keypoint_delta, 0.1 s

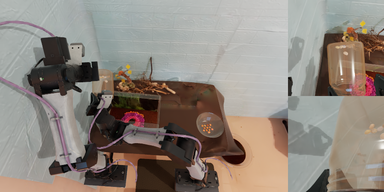R -234 603 398, -45 -4 89, 72 58 39, 8. L -235 457 416, -3 69 72, 100 -1 5, 90. Camera 914, 0 84 55, 100 0 0

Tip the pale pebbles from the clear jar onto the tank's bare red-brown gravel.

R495512494507467496499461496 L500500500500500500500500500
